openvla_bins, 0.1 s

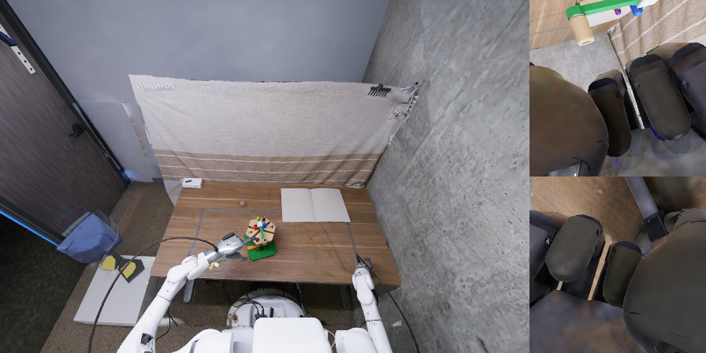R 568 564 1266, 26 72 64, -50 67 -55, 16, tips -12 -154 232, -8 -175 232, 4 -138 136, 28 -137 128, 36 -151 114. L -79 364 1079, 52 35 78, 43 -90 12, 92, tips -68 119 222, -69 224 220, -24 140 124, -1 144 121, 16 150 113. Camera 1317, 1 -67 -74

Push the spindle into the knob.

128 128 128 128 128 128 0 128 128 128 128 128 128 128 128 128 128 128 128 128 128 128 128 128 128 128 128 128 252 128 128 128 128 128 128 128 128 128 128 128 128 128 128 128
